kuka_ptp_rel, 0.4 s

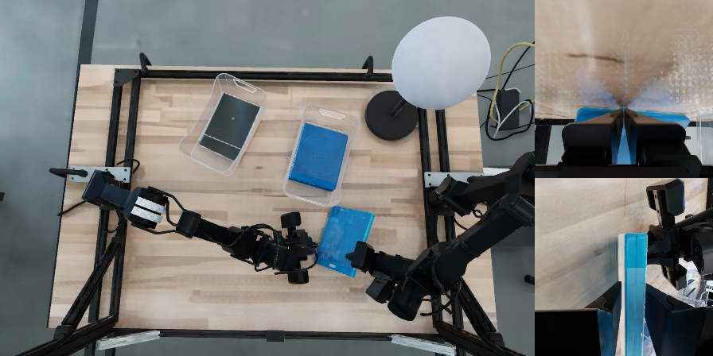R joints 51 88 44 -24 39 -27, -166 -193 88, 17 68 -71, 25 67 70, 15. L joints -20 138 83 17 -22 -17, -137 -106 10, 10 -82 -57, 99 13 -1, 0. Camera -146 25 1012, 20 0 -98, 2 -100 0

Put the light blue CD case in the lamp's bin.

R: PTP_REL {A1 0.35, A2 -2.89, A3 -1.30, A4 -1.75, A5 0.22, A6 0.42}
R: GRIP(0.0)
L: PTP_REL {A1 0.06, A2 -0.52, A3 -0.23, A4 -0.31, A5 0.08, A6 0.08}
L: GRIP(13.7)
